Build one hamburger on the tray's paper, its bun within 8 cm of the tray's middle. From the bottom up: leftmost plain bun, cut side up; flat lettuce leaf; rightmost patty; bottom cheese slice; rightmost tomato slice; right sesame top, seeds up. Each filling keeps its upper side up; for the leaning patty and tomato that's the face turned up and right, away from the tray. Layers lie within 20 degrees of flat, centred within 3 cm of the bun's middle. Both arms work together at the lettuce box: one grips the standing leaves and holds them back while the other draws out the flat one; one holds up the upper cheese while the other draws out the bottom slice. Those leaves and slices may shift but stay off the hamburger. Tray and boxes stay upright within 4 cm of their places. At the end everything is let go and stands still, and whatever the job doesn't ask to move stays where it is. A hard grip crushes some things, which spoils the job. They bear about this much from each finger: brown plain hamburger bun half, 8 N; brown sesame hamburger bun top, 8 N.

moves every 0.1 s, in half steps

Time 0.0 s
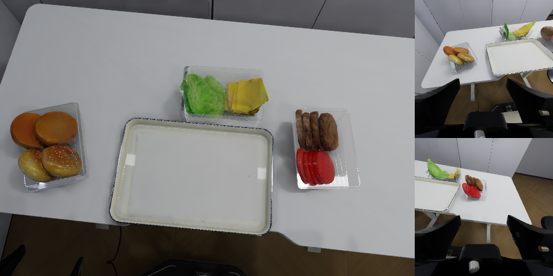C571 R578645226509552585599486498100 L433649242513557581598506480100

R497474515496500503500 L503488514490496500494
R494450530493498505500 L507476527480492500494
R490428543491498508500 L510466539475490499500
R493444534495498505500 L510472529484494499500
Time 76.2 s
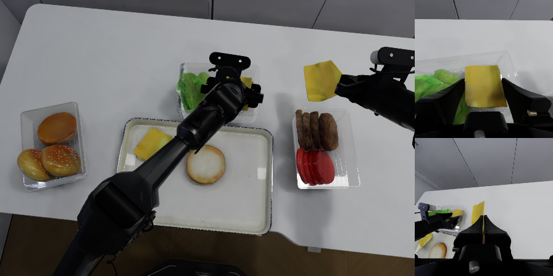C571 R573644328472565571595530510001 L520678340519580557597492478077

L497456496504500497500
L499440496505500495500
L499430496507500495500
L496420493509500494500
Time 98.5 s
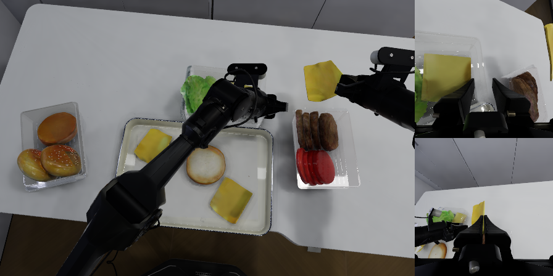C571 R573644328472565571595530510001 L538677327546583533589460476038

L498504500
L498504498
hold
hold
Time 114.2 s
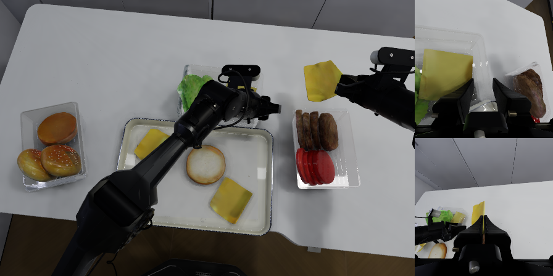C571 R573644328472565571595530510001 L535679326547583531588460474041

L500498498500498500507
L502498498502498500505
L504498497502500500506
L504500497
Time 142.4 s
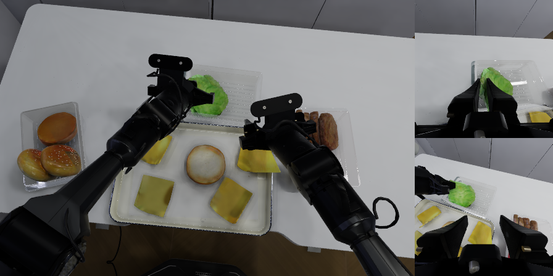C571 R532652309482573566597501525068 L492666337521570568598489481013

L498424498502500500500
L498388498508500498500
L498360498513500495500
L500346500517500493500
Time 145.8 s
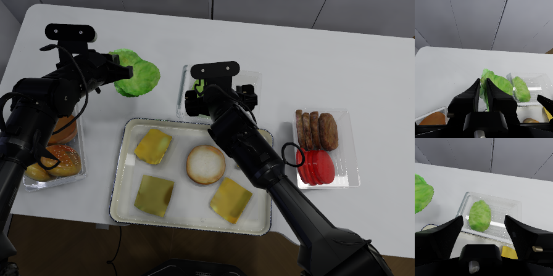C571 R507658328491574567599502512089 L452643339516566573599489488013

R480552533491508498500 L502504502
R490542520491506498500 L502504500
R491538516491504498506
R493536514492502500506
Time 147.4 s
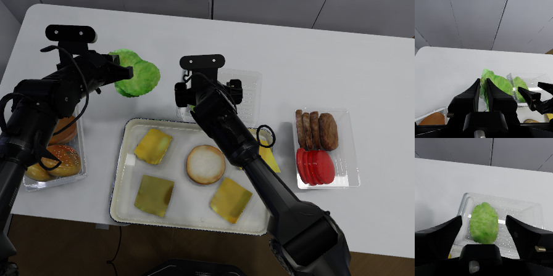C571 R502667335494578562600501508094 L452644339516566573599489488013

R506518501
R504512501
R502504500
hold
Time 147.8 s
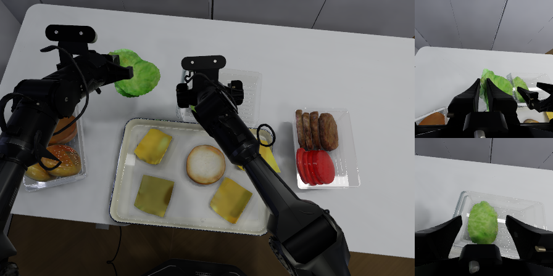C571 R503669336495579561600501508094 L452644339516566573599489488013

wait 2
R499508504498488498500
R498518509498476498500
R496524513495466497505
R495528517496462499505
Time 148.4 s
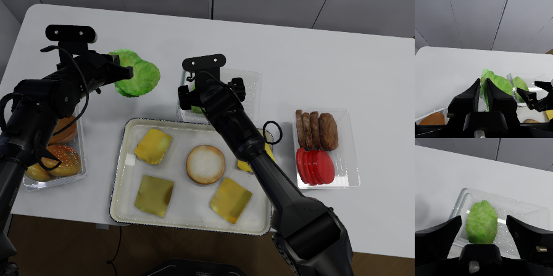C571 R503671336490581558598500517096 L452644339516566573599489488013

R495530513498472498500
R492524510500486502500
R491518508502494502500
R493512505
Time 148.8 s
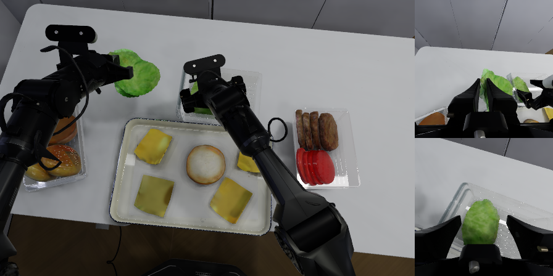C571 R503676338484582555596500529098 L452644339516566573599489488013

R495514503
R495516503
R496518503500500502500
R496520503
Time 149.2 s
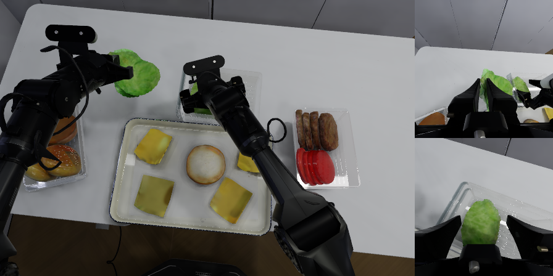C571 R503677338483582555596500529098 L452644339516566573599489488013

R498524500
R498522498
R498522498
R499520496
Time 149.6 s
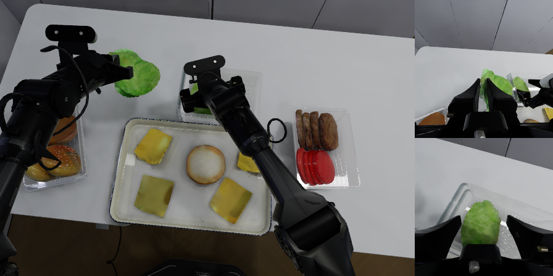C571 R503677339482581556596501529098 L452644339516566573599489488013

R497520496
R497520496
R497520496
R497518496
R499518494
R499516494
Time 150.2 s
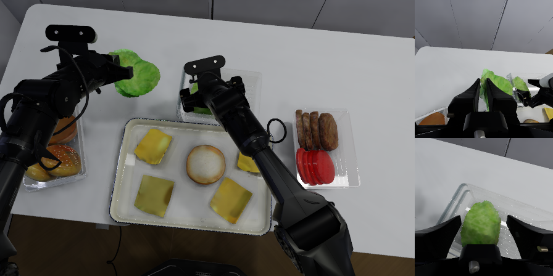C571 R503678339482581556596502528098 L452644339516566573599489488013

R499516494
R499512494
R500496498
R500494498
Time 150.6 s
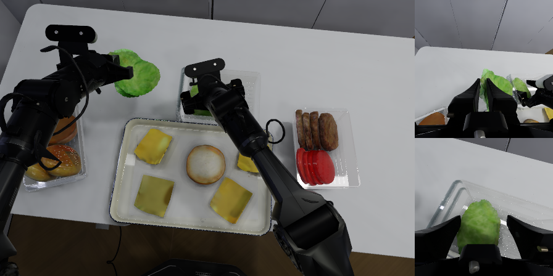C571 R503680338483582555596501528098 L452644339516566573599489488013

R500494498
R500494500
R502494500
R502494500
R500496500
R500496500
R500496500
R500496500
R500496500500500500495
R500496500500500500495
R500496500500500500494
R498496502500500500495
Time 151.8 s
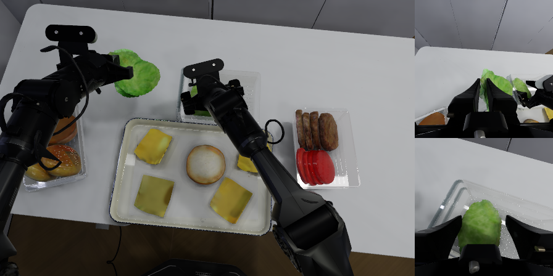C571 R503680338483582555596501529092 L452644339516566573599489488013

R500496502
R501496504
R499498504
hold
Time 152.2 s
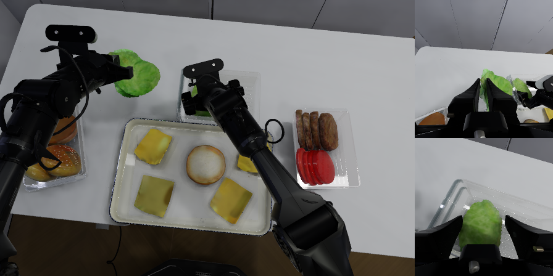C571 R503680338483583554596500529090 L452644339516566573599489488013

R499498504502500502495
R500498502502502502495
R498498502502502502494
R498498502500502502494
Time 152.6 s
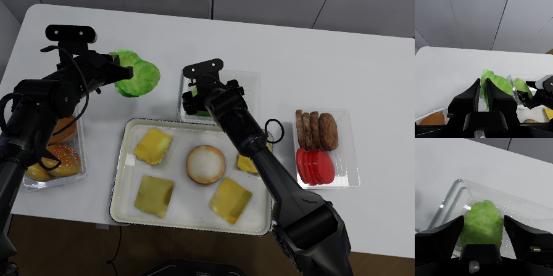C571 R503680338483583554596500529085 L452644339516566573599489488013

R500498502502500502494
R500498502502500502494
hold
hold
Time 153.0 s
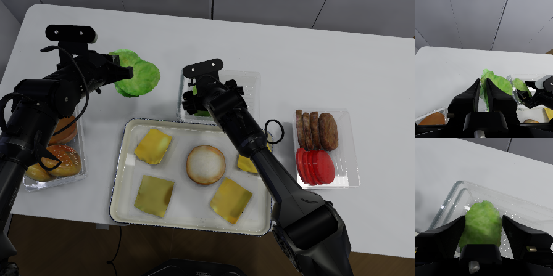C571 R502680338483582555596501529078 L452644339516566573599489488013

hold
hold
hold
hold
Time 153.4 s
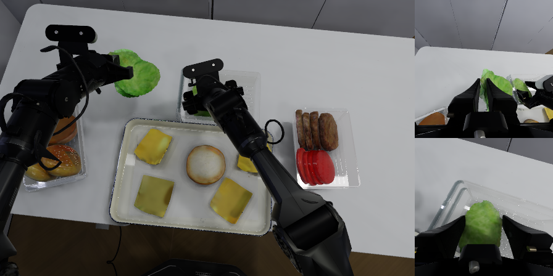C571 R502680338483582555596501529078 L452644339516566573599489488013

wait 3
R505500505498500498500
R508500509494500499500
R514500507
R515502505
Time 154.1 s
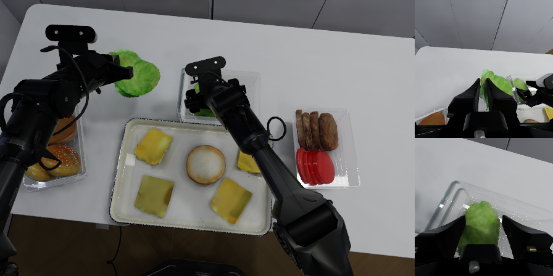C571 R504680339483583553596501529078 L452644339516566573599489488013

R515502505
R517502503498500498500
R513502502
R515502501
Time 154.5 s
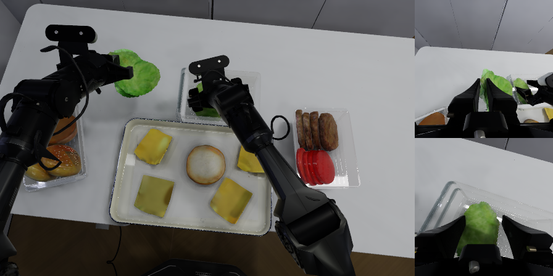C571 R506680339483583552596501528078 L452644339516566573599489488013

R518502498
R516502499
R515502501
R515502501500500500500
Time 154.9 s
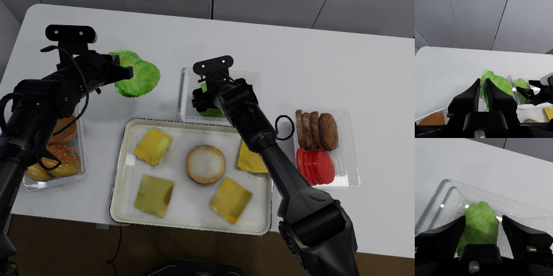C571 R508680339484584552596501528078 L452644339516566573599489488013

R511502502
R507502503
R502502502
hold
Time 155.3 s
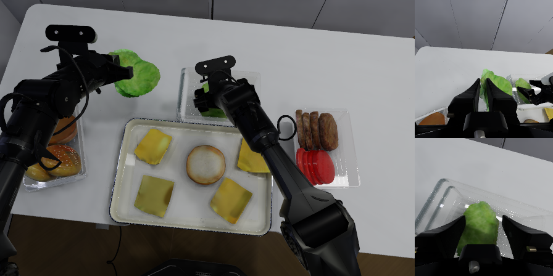C571 R509680339484584552596501528078 L452644339516566573599489488013

hold
hold
R500494502502504500506
R500486500504510501506
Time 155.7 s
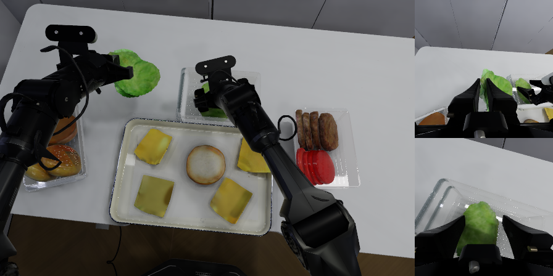C571 R510680339484584552596501527081 L452644339516566573599489488013

R498486500504522501512
R492486502507532503509
R488486502509538502512
R484488503511542502509
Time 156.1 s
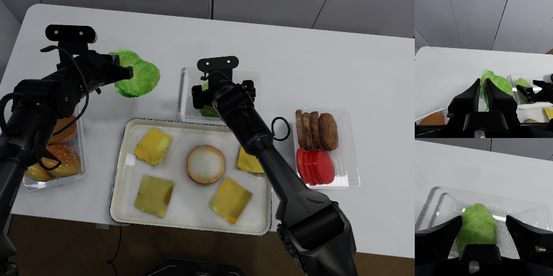C571 R510679339494582557599500510096 L452644339516566573599489488013

R486496501507530503505
R490502500504516501500
R492504502502506502500
R495504503
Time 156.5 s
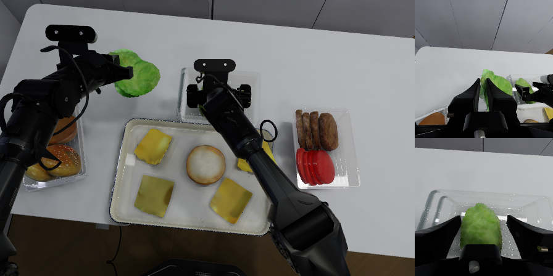C571 R509680339499581558600501501098 L452644339516566573599489488013

R495506503
R493508505
R493508504
R493504504
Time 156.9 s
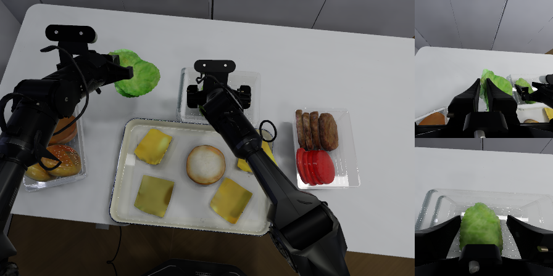C571 R509681339499581558600501500098 L452644339516566573599489488013

R493502504
R495502503
R493502504
R493502504
R494502501
R494502501
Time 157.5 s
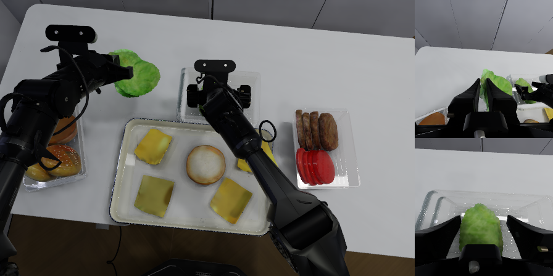C571 R509681339499581559600501500098 L452644339516566573599489488013

R494502499
R494500499
R496500499
hold
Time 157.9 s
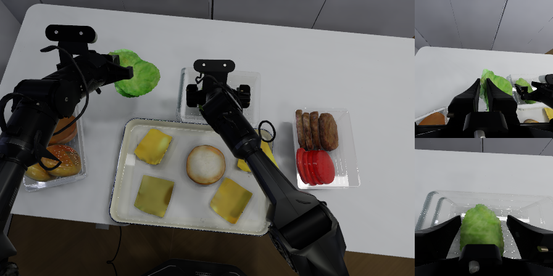C571 R509681340499581559600501500098 L452644339516566573599489488013

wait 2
R500502498
R500504498
R500504498498500498495
R500502500498500498495
R500502500498500498494
R504504497498500498494
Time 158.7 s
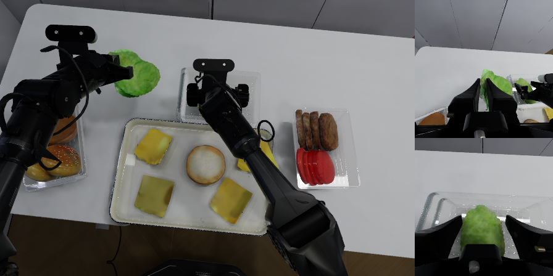C571 R509681340499580560600501500092 L452644339516566573599489488013

R503504495498500498494
R501504496
R501502496
R501502496
R503502495
R504502497498500500495
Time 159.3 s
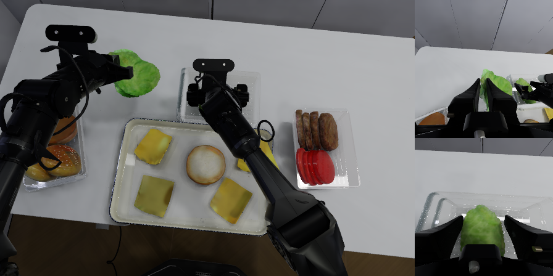C571 R509681340499580559600501500087 L452644339516566573599489488013

R502502498498500500495
R502502498498500500494
R502502498498500500494
R502502498500500500495
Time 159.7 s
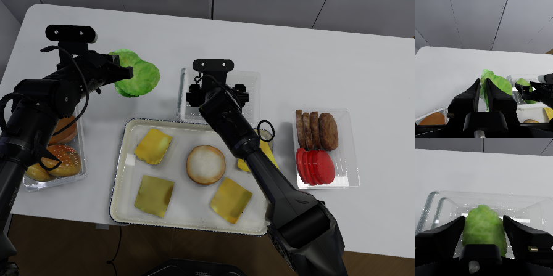C571 R508681340499581559600501500081 L452644339516566573599489488013

hold
hold
hold
R500502500500500500495
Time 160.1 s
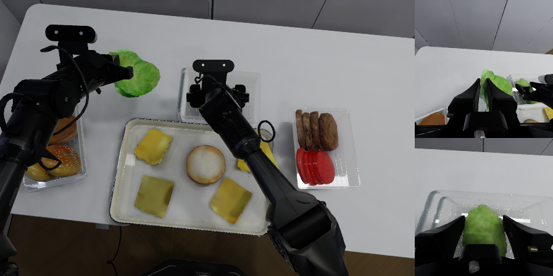C571 R509681339499581559600501501080 L452644339516566573599489488013

R500502500500500500507
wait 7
R500494502
R500486502
R500480500502500502500
R498474502
R498474502
R500476502
R498476502
R498476502
R498476502
R498476502
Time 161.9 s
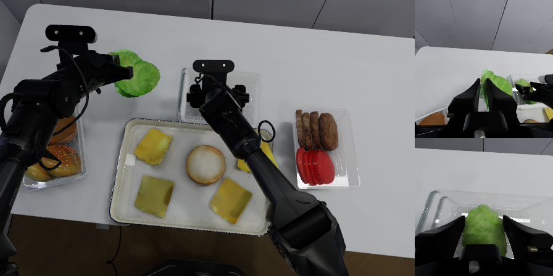C571 R509681339499581559600501500080 L452644339516566573599489488013

R498478502
R499478504
R497480505
R497484505
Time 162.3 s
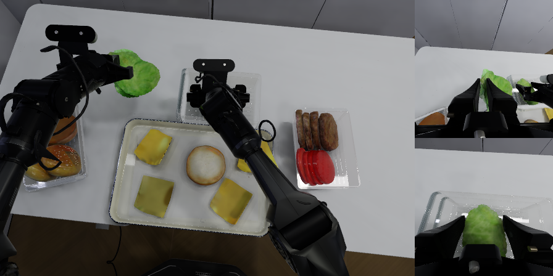C571 R509679339499581558600501500080 L452644339516566573599489488013

R499488504
R499492504
R499496504
R499498504
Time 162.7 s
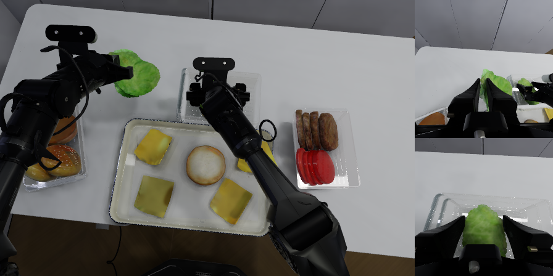C571 R509678339499581559600501500080 L452644339516566573599489488013

hold
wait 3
R500482502504500501500
R500462502506500501500
R500442500509500504500
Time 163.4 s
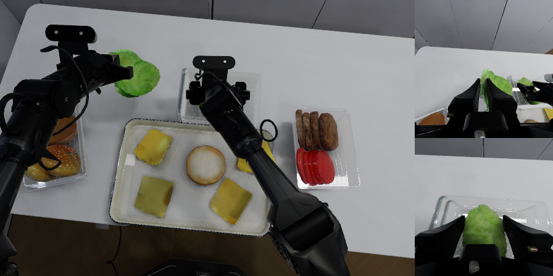C571 R508676339498580560600502500080 L452644339516566573599489488013

R500426500513500505500
R500422492513496504500
R501428484513492504500
R496454460508478498500
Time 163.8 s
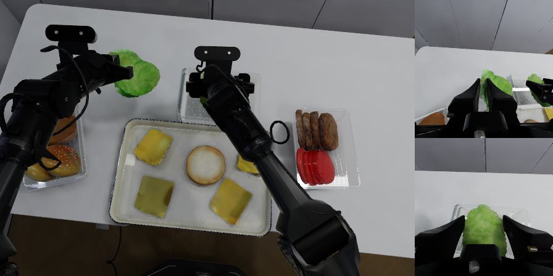C571 R508662338494575565600505503080 L452644339516566573599489488013

R490478441505464495500
R485492427500454492500
R480496422499450494500
R478498423499450494500
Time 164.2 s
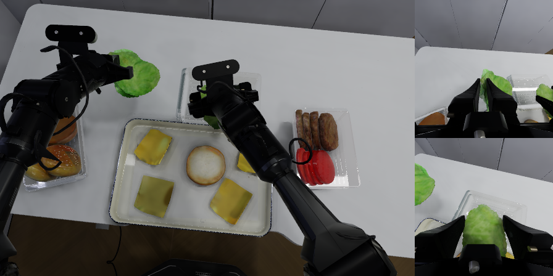C571 R507660326481576562596502528080 L452644339516566573599489488013

R477500425501450496500
R477506427502450498500
R475510427500450498500
R476512429500450498500
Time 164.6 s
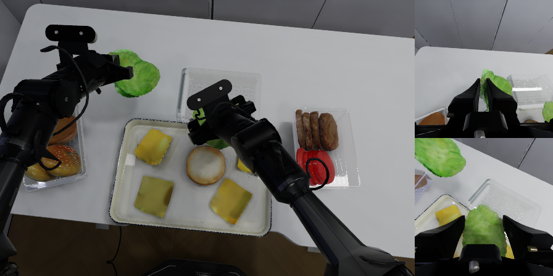C571 R503660314465577554584500555080 L452644339516566573599489488013

R476514429498452498500
R474524434498452498500
R476534440497452496500
R475550446495452495500
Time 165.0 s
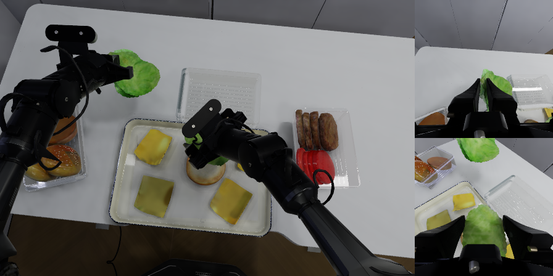C571 R498663304452577541565500576080 L452644339516566573599489488013

R476560452495454493500
R485550464493468495500
R493562473491478494500
R498566480491486494500
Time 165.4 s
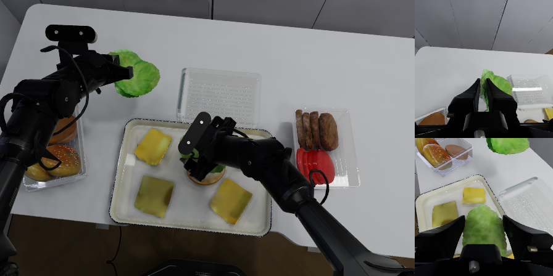C571 R495667299447578533550498586080 L452644339516566573599489488013

R501566484491488494500
R501560485491490496500
R502550487493492497500
R504544489493494497500
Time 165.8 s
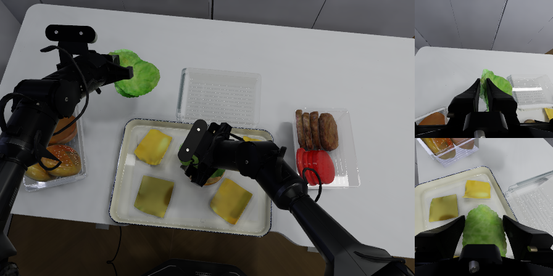C571 R494674297446580526543499590080 L452644339516566573599489488013

R505536493493498497500
R505536495
R505538497
R505540497
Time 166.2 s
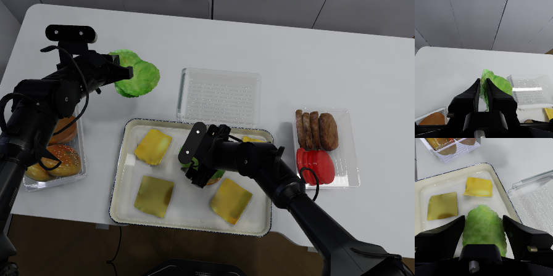C571 R494676297446580525542499591080 L452644339516566573599489488013

R505540497
R505532497
R505526495
R505522495
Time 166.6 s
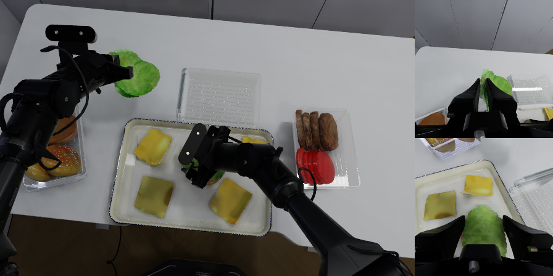C571 R494678297446580525542499591080 L452644339516566573599489488013

R505522495
R505522495
R505520497
R505518497
R504512497
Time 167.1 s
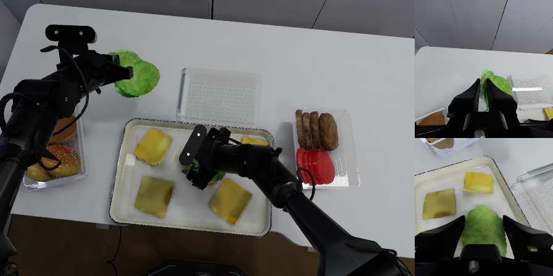C571 R494681296447581524543501591080 L452644339516566573599489488013

R502506500
hold
hold
hold
hold
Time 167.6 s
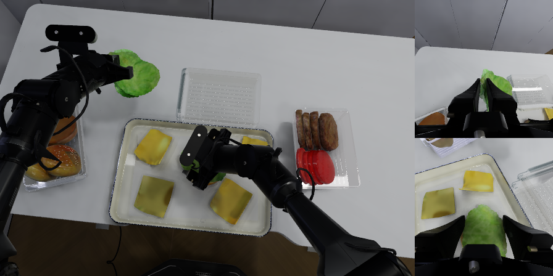C571 R494681296447581524543501590080 L452644339516566573599489488013

R500498500500498500515
R500500500500498500515
R500498500500500500509
hold
